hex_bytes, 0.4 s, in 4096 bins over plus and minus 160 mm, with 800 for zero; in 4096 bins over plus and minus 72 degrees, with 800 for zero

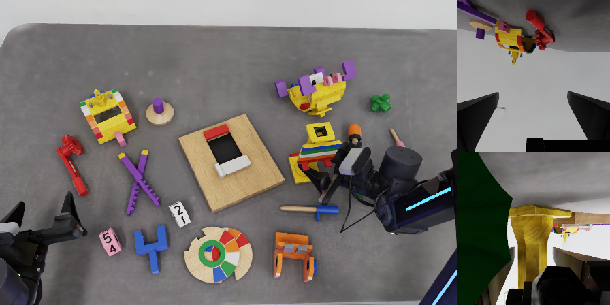R 188 648 369, -79 26 56, -58 -1 -81, 48. L -314 577 231, -9 22 97, -97 19 -14, 87. Camera 700, 2 86 51, 100 -2 0

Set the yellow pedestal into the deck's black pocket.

7F781180E7EB8057F6FFF800800800800800800000
